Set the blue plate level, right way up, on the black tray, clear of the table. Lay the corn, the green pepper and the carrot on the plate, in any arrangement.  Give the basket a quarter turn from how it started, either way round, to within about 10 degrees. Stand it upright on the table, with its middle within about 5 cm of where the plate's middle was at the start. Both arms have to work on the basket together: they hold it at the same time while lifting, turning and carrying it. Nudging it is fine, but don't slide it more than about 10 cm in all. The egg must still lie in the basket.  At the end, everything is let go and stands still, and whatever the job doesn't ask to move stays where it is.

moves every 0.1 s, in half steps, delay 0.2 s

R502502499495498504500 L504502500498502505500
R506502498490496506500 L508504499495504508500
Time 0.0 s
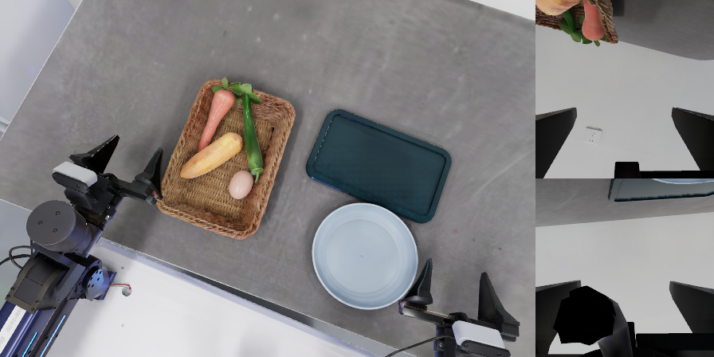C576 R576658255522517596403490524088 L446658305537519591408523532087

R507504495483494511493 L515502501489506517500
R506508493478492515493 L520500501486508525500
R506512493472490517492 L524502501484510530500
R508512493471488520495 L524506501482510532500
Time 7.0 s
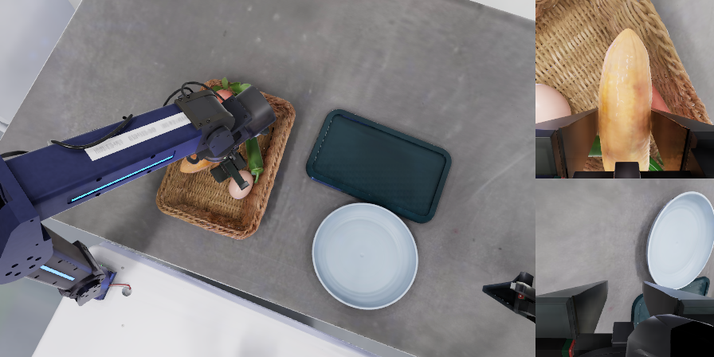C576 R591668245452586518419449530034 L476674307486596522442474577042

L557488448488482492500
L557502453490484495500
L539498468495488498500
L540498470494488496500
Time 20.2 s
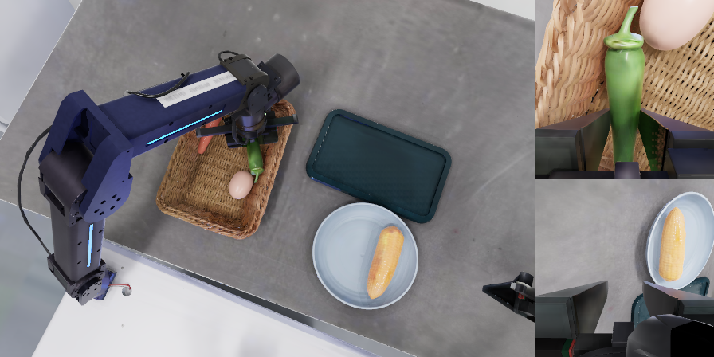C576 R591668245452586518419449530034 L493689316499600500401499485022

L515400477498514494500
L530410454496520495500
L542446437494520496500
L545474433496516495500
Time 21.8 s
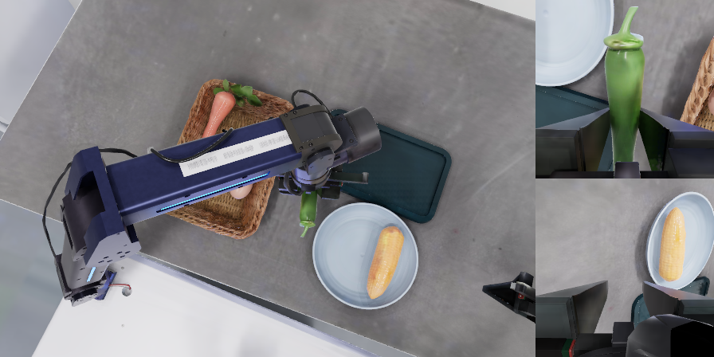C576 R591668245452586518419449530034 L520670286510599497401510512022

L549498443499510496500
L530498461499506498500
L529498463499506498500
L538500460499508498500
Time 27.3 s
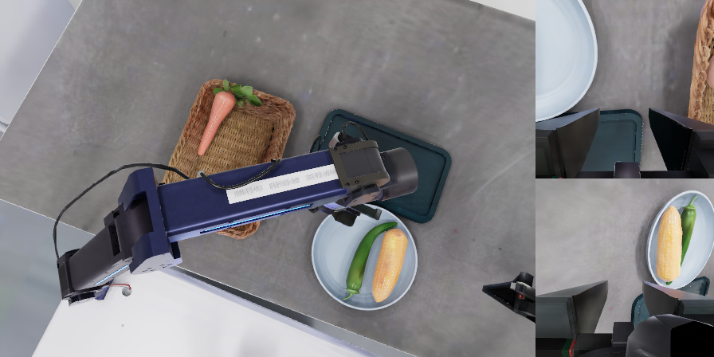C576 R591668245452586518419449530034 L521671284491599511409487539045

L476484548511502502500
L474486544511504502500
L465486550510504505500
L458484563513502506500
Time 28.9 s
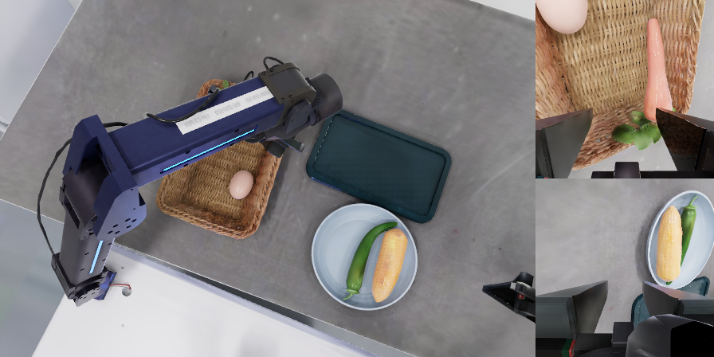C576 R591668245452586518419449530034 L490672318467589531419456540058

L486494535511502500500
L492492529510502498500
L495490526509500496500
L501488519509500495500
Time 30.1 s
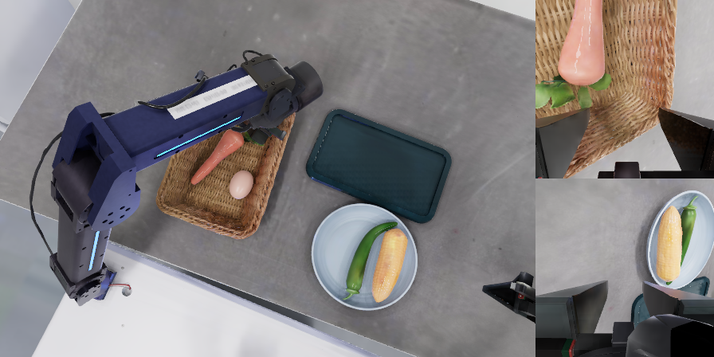C576 R591668245452586518419449530034 L482675327462585536423449539062

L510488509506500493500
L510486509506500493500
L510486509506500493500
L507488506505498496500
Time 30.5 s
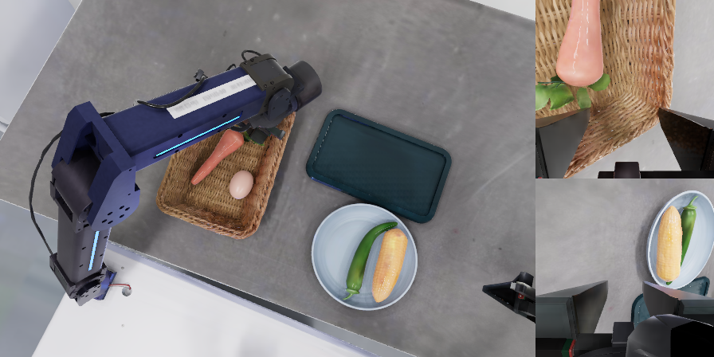C576 R591668245452586518419449530034 L482675327462585537424449539062

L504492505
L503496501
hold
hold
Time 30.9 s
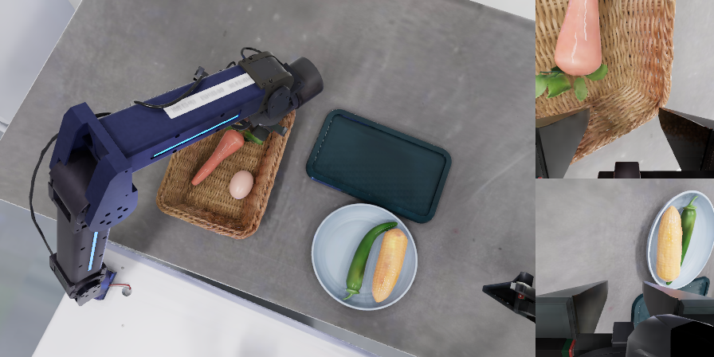C576 R591668245452586518419449530034 L483674328464585539423449538062

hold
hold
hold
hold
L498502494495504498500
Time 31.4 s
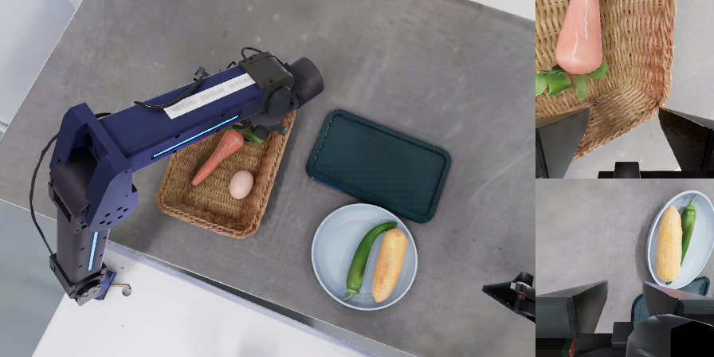C576 R591668245452586518419449530034 L483673328464585539422450537062

L498502490491506493500
L497502480482510486500
L497502471476512481500
L497504465471516479500
L498506460468518478500
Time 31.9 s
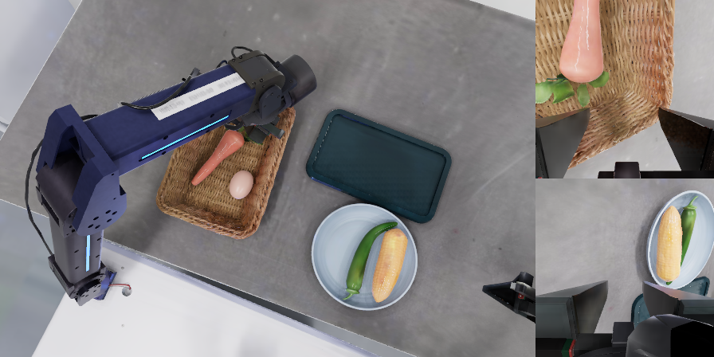C576 R591668245452586518419449530034 L482673326469589534421456543062

L498504460467520476500
L498504460467520474500
L499506460467520474500
L499510460467520474500
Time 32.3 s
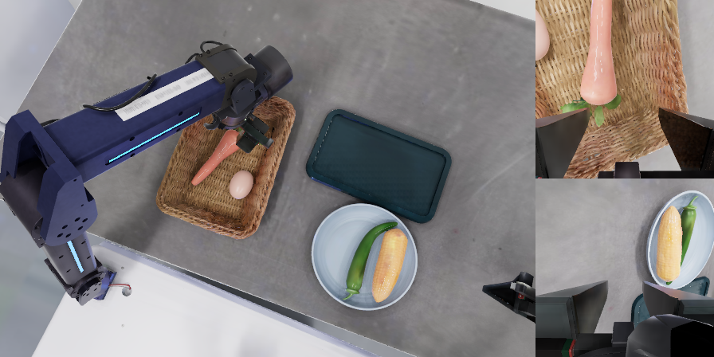C576 R591668245452586518419449530034 L480673319484597518421476557062

L503526469476516481500
L503538480484512487500
L507544491492508490500
L507542497497504493500
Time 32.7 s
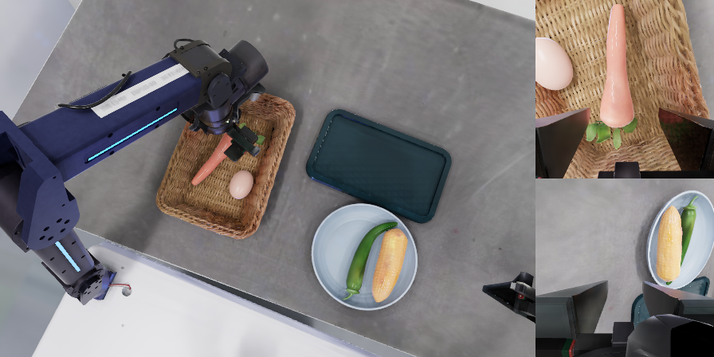C576 R591668245452586518419449530034 L478676313496600502425496566062

L508534499
L508528499
L508524499
L506522498
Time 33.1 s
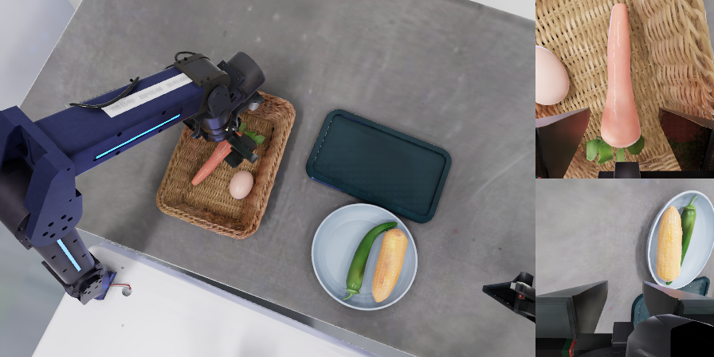C576 R591668245452586518419449530034 L478683312498600501426498567062

L506520498
L506520498
L506520498
L505518496
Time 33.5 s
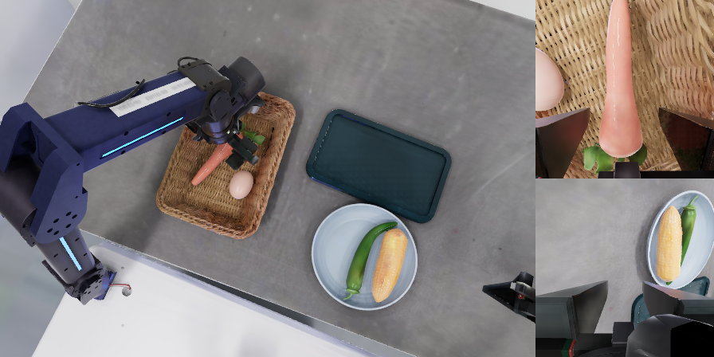C576 R591668245452586518419449530034 L478687312498600501426498567062

L505514496
L506510498497502497460
L506506498497502497460
L505504496497502497460
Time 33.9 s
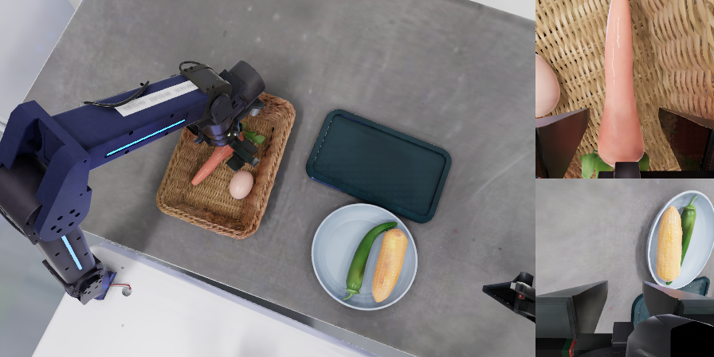C576 R591668245452586518419449530034 L478689312498600501426498567055

L506502498499502496468
L506502498499502496469
L506502498499502496470
L504502499499502496470
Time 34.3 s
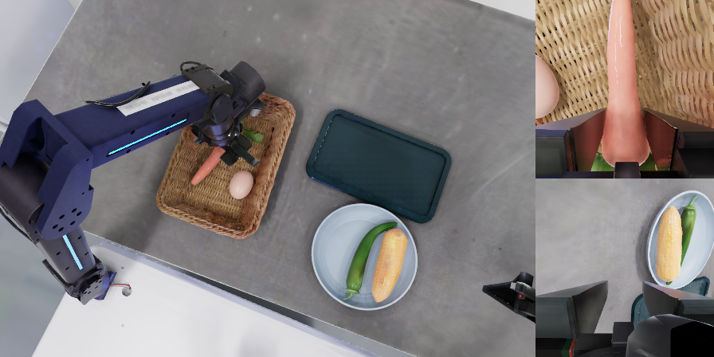C576 R591668245452586518419449530034 L478690312498600500426498567031

L504502499
hold
hold
hold
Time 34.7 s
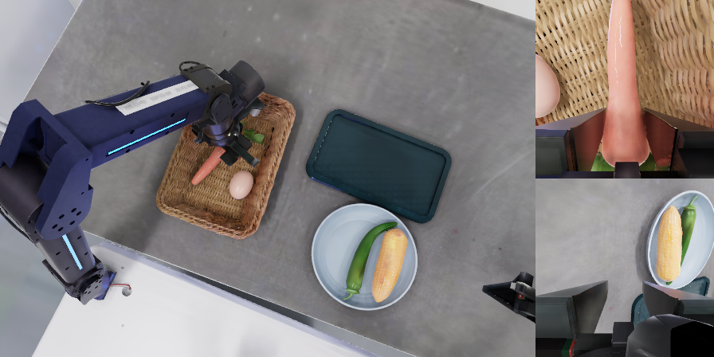C576 R591668245452586518419449530034 L479690312499600500426499568031

L502488499500500500505
L502474499
L499440498497498499500
L494412500498494501500
L508404486497488499500
L521408471494484500500
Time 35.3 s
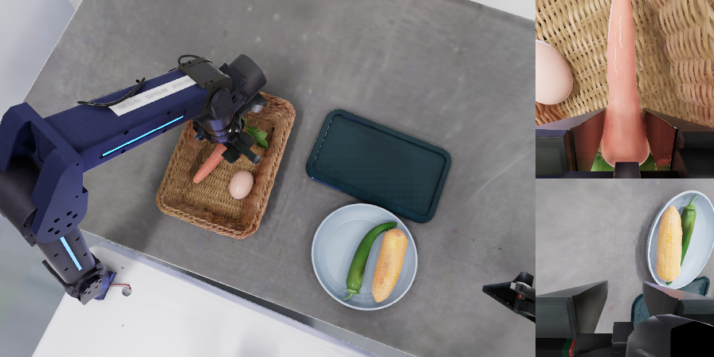C576 R591668245452586518419449530034 L481683312502600499427502568031

L537440456494484500500
L546472452494486502500
L547490454496486501500
L550494457498486501500
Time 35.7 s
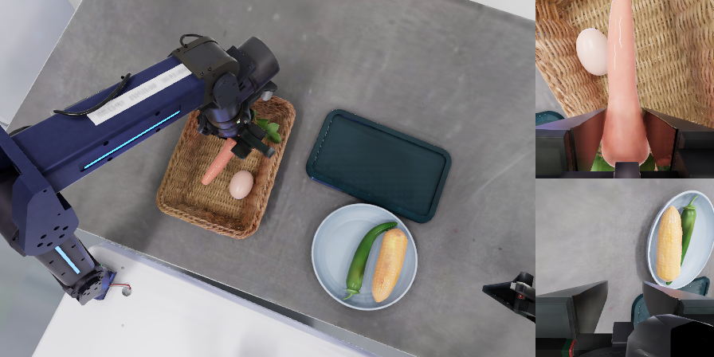C576 R591668245452586518419449530034 L488669307506600497422507563031

L551496459498486501500
L551498461498486501500
L552498463498486501500
L554496462500488500500
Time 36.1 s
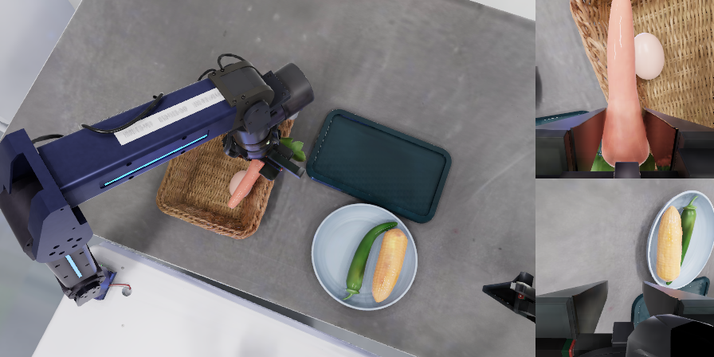C576 R591668245452586518419449530034 L499669297508600494419510558031

L554498462500488500500
L554498462500486500500
L554498462500486500500
L553498465500486500500
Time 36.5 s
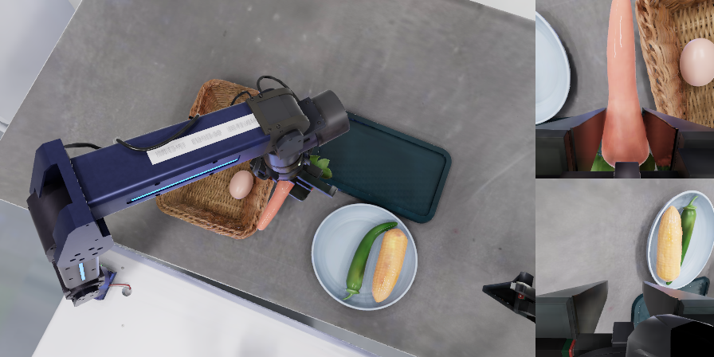C576 R591668245452586518419449530034 L511669289510599492416513553031

L553500465501486502500
L552502463501486502500
L550504464501488502500
L548514464500486500500
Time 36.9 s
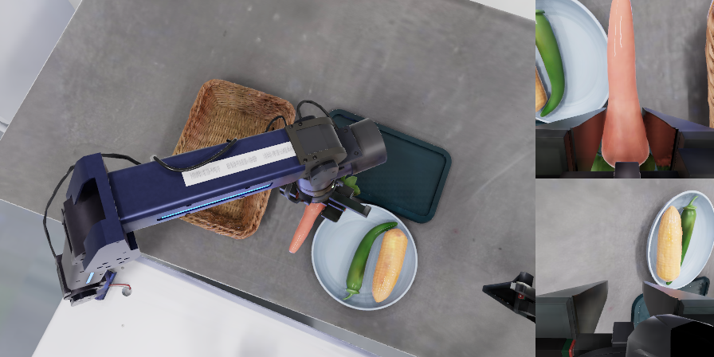C576 R591668245452586518419449530034 L523669280513599491414516548031

L547524467500486500500
L547528471500486500500
L531544486500486500500
L515554499502486499500
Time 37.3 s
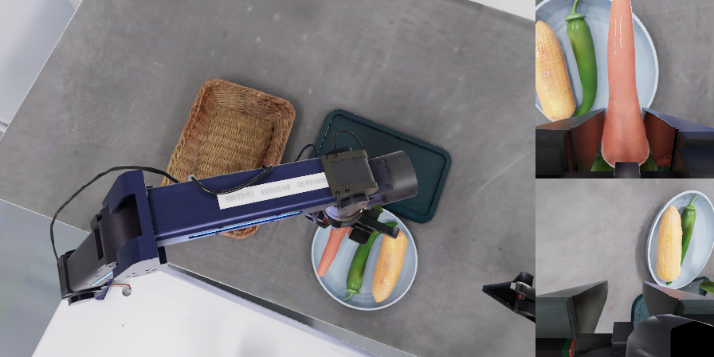C576 R591668245452586518419449530034 L534673271515598489411518543031

L507556506502488499500
L507544506504490499500
L503534507504494500500
L500528511504496500500
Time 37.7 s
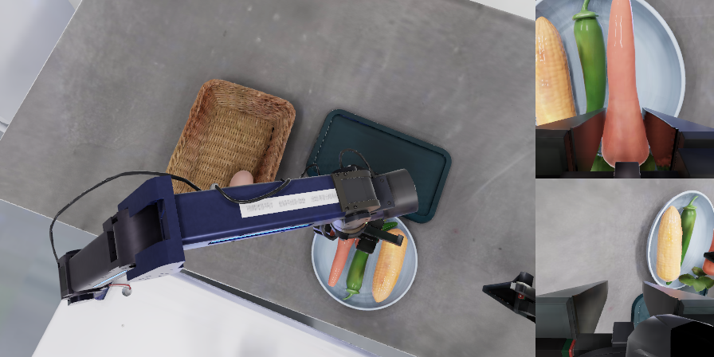C576 R591668245452586518419449530034 L537683268517598487409520536031

L497524510
L499520509
L497518510505496502500
L495516508503496503500
